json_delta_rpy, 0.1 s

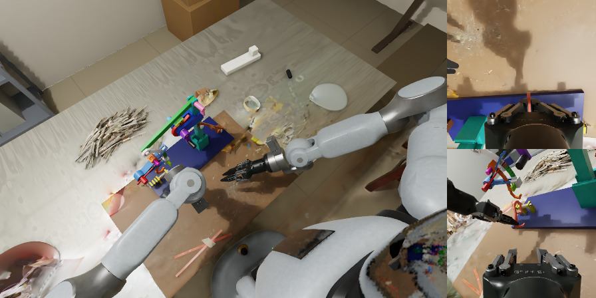R 381 -33 112, 38 79 -48, 54 -61 -58, 36. L 442 89 87, 33 -9 -94, -6 99 -12, 6. Camera 138 129 960, 36 -24 -90, -55 -83 0

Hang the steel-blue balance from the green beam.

{"right": {"grip": 0.36}, "left": {"position": {"x": 8.2, "y": 5.4, "z": 0.4}, "rotation": {"roll": 1.5, "pitch": -0.6, "yaw": 2.2}, "grip": 0.00}}
